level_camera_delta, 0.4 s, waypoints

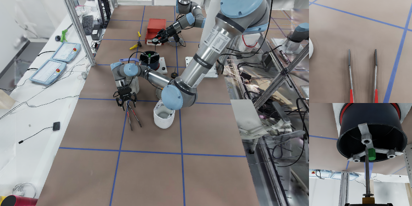R 7 759 1136, -85 49 -18, 20 1 -98, 57. L -181 952 619, 22 80 -56, -93 0 -37, 75. Camera 1017, 0 82 57, 100 0 0

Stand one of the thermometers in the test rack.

R502542500500500501481 L500500500500500500501
